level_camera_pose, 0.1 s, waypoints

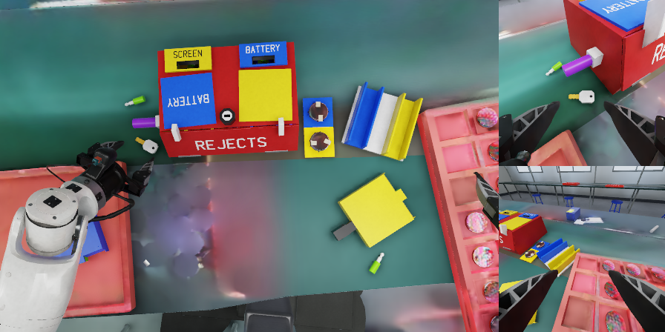R 406 697 53, -31 57 76, 93 1 37, 82. L -296 825 104, 29 78 55, 88 1 -47, 75. Camera 868, -5 99 9, 100 5 0
R602674263469557576593501537082 L426706276529578555588501453075

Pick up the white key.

L425707276529579554588500452075
